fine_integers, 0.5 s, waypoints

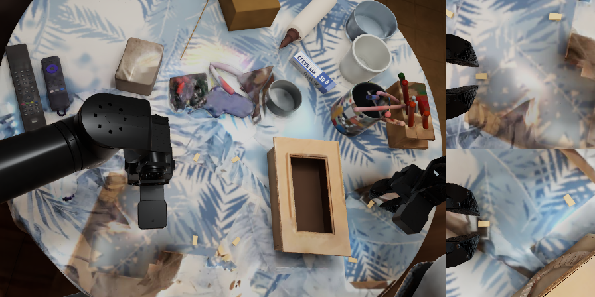R 390 -318 37, 0 -1 -100, 54 84 -1, 27. L 321 239 36, 0 0 -100, -23 97 0, 27. Camera 107 222 873, 36 -15 -92, 15 -97 21
39009,-31751,3721,8755,30157,-106,2672,32116,23902,3623,3561,-31168,31,2691

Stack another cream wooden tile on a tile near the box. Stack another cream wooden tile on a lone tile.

38662,-31783,1470,9006,30078,-101,2682,31937,23824,1455,3562,-31162,28,2788
